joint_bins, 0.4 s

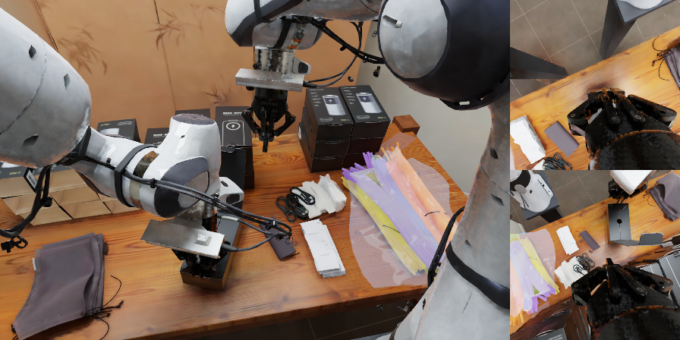R joints 36 12 -23 -113 18 101 25, 464 -124 210, -40 15 -91, 37 93 0, 0. L joints -55 -3 12 -154 -6 137 -18, 243 62 78, -24 11 -97, 37 93 1, 15. Camera -117 6 720, 70 -12 -70, -17 -99 0

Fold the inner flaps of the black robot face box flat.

130 141 133 143 135 125 134 0 129 135 129 134 126 129 131 40
